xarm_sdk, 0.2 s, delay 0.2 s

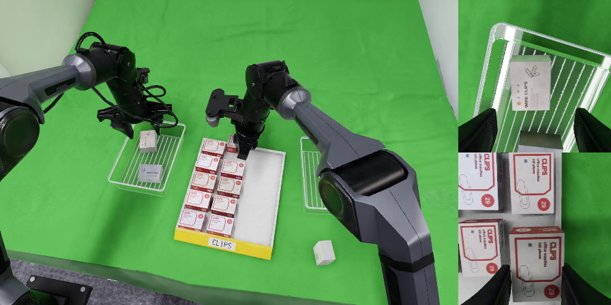R 415 -8 74, 1 18 -98, 100 -6 0, 37. L 413 232 74, 1 -1 -100, 24 -97 1, 58. Camera 12 -38 689, 51 8 -85, 15 -99 0
right.set_servo_cartesian([415.2, -8.4, 74.3, -179.7, -10.1, 86.2])
right.set_gripper_position(312)
left.set_servo_cartesian([413.2, 232.3, 73.8, 179.2, -0.2, 13.8])
left.set_gripper_position(494)

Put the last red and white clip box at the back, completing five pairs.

right.set_servo_cartesian([413.9, -8.7, 64.3, -179.7, -10.1, 86.2])
right.set_gripper_position(244)
left.set_servo_cartesian([411.7, 232.1, 73.7, 179.2, 0.0, 13.8])
left.set_gripper_position(491)
